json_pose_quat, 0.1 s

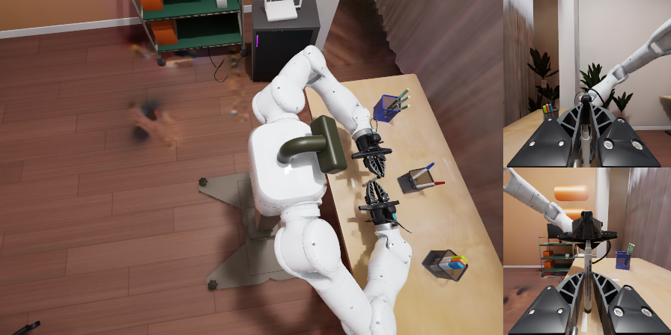R 367 -2 136, -1 100 1, 100 1 0, 10. L 367 10 214, 1 -98 18, -100 -1 -1, 11. Camera -130 -199 1060, 4 33 -94, 99 -13 0
{"right": {"position": [0.367, -0.002, 0.136], "rotation": [0.506, -0.493, -0.500, -0.500], "gripper": 0.010}, "left": {"position": [0.367, 0.010, 0.214], "rotation": [0.537, 0.451, -0.453, 0.550], "gripper": 0.011}}

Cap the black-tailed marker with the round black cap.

{"right": {"rotation": [0.506, -0.494, -0.500, -0.499], "gripper": 0.000}, "left": {"position": [0.368, 0.010, 0.212], "gripper": 0.000}}
